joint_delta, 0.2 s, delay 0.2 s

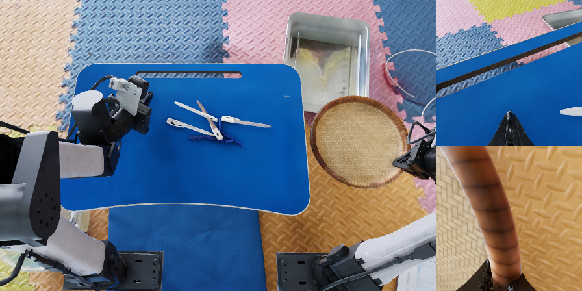R joints -52 129 78 -49 -21 -25, 259 -463 -58, 18 36 -92, -46 -79 -40, 11. L joints 4 105 29 46 28 16, 402 176 39, 79 -42 -44, -47 -88 -1, 0. Camera 56 -4 722, 31 1 -95, 1 -100 -1

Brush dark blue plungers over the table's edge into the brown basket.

R498479505483498498489 L504508504524493502500
